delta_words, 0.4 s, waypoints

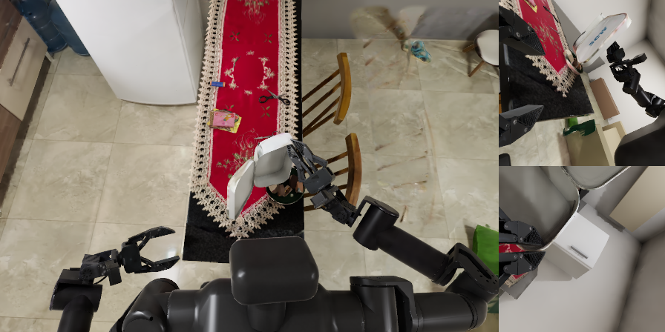R 145 879 431, -55 -10 83, 71 -58 40, 9. L -206 1027 155, 92 26 30, 14 48 -86, 80. Camera 1104, 2 93 38, 100 -2 0

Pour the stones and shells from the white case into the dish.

R left 38 up 2 away 16 tipnear 10 ccw 12 tipright 7 close 9 L open 1
